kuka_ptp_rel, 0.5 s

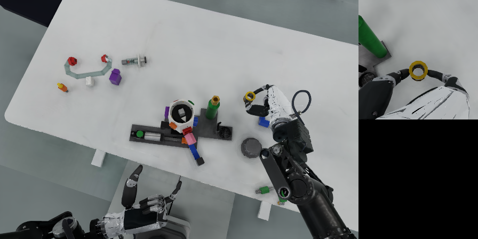R joints 58 -14 12 50 -54 -11 -21, 557 -111 75, 21 64 -74, 95 -32 -1, 26, tips -1 104 196, -2 162 205, -11 117 143, -31 122 144, -48 129 144. L joints 11 22 -26 -105 -64 -20 16, 246 41 166, 98 -6 19, 1 -95 -32, 91, tips 25 76 196, 26 189 207, 31 119 145, 50 121 142, 66 128 140. Camera 241 -21 760, 25 12 -96, 36 -93 -2

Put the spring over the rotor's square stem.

R: PTP_REL {A1 9.23, A2 -16.89, A3 -0.04, A4 24.85, A5 0.65, A6 16.53, A7 1.62}
R: GRIP(0.0)
L: GRIP(95.0)
